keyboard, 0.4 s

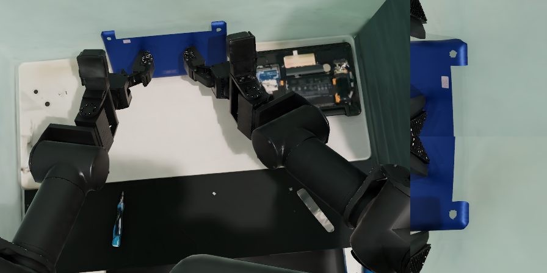R 11 1091 372, -31 59 74, 95 17 27, 72. L -177 1093 356, 9 58 81, 99 -11 -4, 75. Camera 1186, 0 99 15, 100 0 0

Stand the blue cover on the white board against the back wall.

R> d8 f4 x2 L> f3 s6 x5
